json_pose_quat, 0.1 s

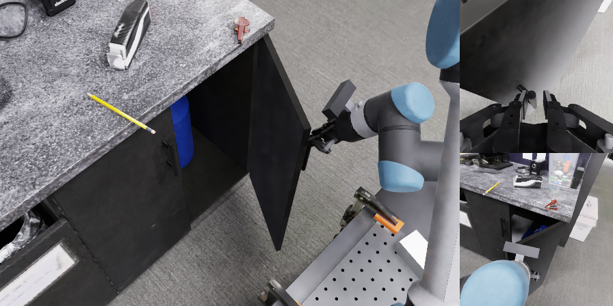R 532 -195 -134, 53 15 -83, 25 -97 -1, 22. Camera 213 376 798, 39 -36 -85, -68 -73 0
{"arm": {"position": [0.532, -0.195, -0.134], "rotation": [0.041, -0.950, -0.120, -0.285], "gripper": 0.022}}

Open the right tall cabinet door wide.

{"arm": {"position": [0.531, -0.204, -0.132], "rotation": [0.038, -0.949, -0.120, -0.288]}}
